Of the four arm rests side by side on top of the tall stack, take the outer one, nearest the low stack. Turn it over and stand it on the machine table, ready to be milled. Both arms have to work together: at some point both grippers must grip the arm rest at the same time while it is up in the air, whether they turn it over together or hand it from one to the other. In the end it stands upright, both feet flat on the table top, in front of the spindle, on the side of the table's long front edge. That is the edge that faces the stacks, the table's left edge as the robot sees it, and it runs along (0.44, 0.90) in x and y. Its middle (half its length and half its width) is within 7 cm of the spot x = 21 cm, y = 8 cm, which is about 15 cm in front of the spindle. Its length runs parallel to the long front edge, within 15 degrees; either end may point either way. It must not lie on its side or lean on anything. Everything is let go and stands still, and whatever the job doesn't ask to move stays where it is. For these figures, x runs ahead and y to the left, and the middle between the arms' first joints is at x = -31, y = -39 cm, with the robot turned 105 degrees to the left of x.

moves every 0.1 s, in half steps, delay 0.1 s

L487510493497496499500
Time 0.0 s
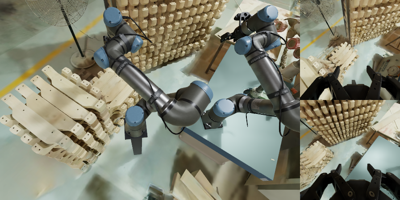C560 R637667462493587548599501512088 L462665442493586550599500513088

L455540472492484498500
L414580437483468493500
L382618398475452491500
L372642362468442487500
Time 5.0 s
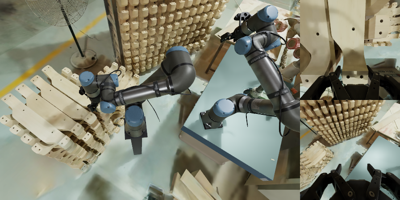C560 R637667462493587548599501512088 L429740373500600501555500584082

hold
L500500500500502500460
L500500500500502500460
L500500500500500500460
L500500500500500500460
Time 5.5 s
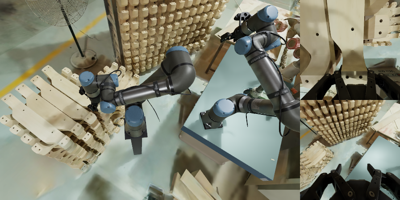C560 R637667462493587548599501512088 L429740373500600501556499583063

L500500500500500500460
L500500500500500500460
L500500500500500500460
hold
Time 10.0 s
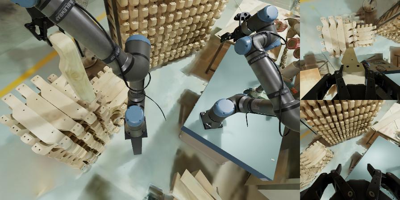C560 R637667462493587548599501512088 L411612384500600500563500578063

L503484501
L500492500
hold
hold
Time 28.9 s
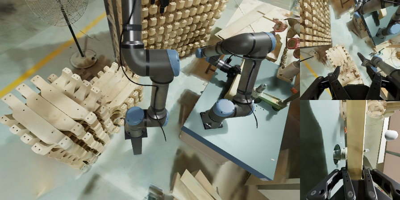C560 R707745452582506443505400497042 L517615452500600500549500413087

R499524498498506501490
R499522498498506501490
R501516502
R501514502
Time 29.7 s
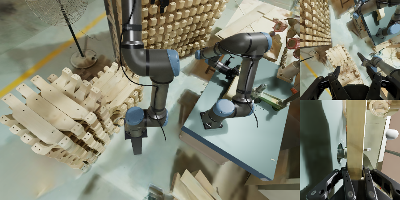C560 R707751452580505440505400498042 L517615452500600500549500413087

R501512502
R500512500
R500510500
R500508500
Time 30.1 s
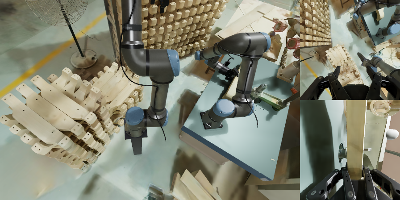C560 R707753452580505440505400498042 L517615452500600500549500413087

R499508503
R499508503
R499506503
R500506500
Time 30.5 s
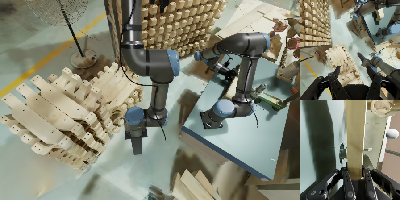C560 R707754452580505440505400498042 L517615452500600500549500413087

R500506500
R500506500
R499506503
R499506503
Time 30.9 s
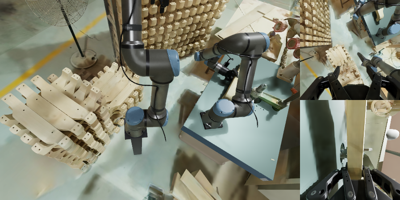C560 R707755452580505440505400498042 L517615452500600500549500413087

R499508503
R500506500
R500506500
R500506500
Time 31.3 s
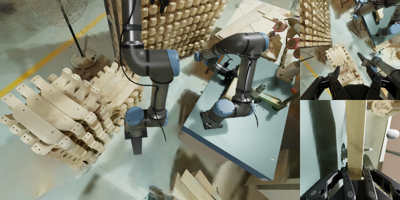C560 R707757452580505440505400498042 L517615452500600500549500413087

R500506500
R500504500
hold
hold
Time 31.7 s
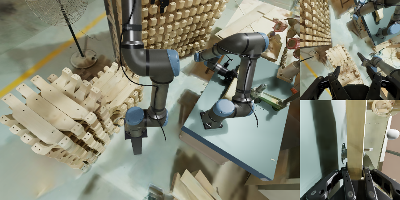C560 R707757452580505440505400498042 L517615452500600500549500413087

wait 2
R499500503500500500530
R498500501500500500530
R500500500500500500530
R500500500500500500523
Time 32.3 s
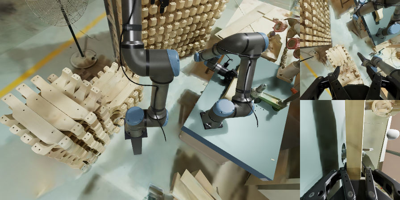C560 R707757452580505440505400498062 L517615452500600500549500413087

R501500502500500500511
hold
hold
hold
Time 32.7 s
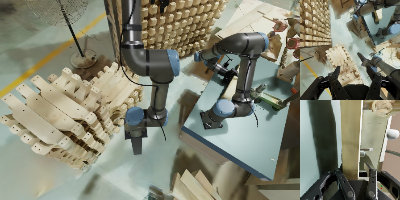C560 R707757452580505440505400498072 L517615452500600500549500413087

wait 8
R471500527
R401496582
R333490625
R338490609
R411494554
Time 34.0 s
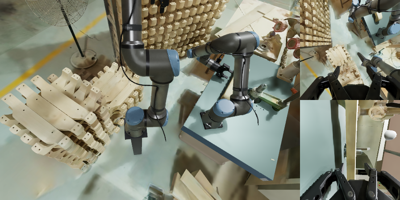C560 R684756470580505440505400498072 L517615452500600500549500413087

R475498513
hold
hold
hold
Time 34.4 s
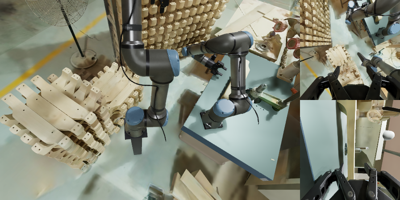C560 R681756472580505440505400498072 L517615452500600500549500413087

hold
hold
hold
hold
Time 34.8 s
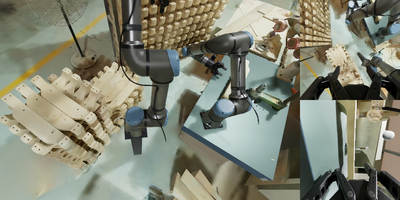C560 R681756472580505440505400498072 L517615452500600500549500413087

hold
hold
hold
hold
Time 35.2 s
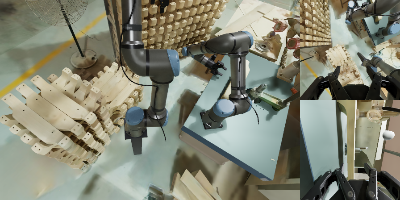C560 R681756472580505440505400498072 L517615452500600500549500413087

hold
hold
hold
hold
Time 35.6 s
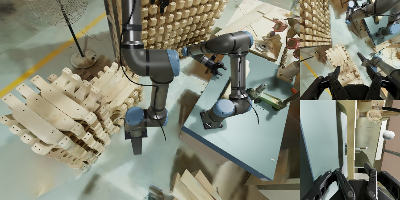C560 R681756472580505440505400498072 L517615452500600500549500413087

done
